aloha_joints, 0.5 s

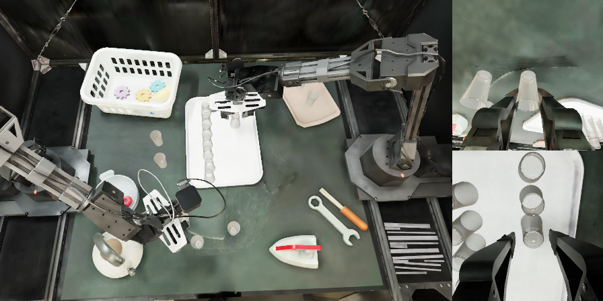R joints -17 22 6 -12 58 76, 171 -57 56, 18 2 -98, 5 -100 -1, 45. L joints -32 12 30 38 43 -88, -130 101 42, 22 -39 -89, 86 50 0, 32. Camera -295 -3 842, 41 -2 -91, -5 -100 0
[-0.564, 0.209, 0.523, 0.668, 0.742, -1.544, 0.53, -0.301, 0.377, 0.111, -0.215, 1.004, 1.322, 0.75]

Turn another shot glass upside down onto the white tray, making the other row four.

[-0.455, -0.113, 0.607, 0.585, 0.798, -1.400, 0.44, -0.271, 0.081, 0.305, -0.367, 0.851, 1.251, 0.76]
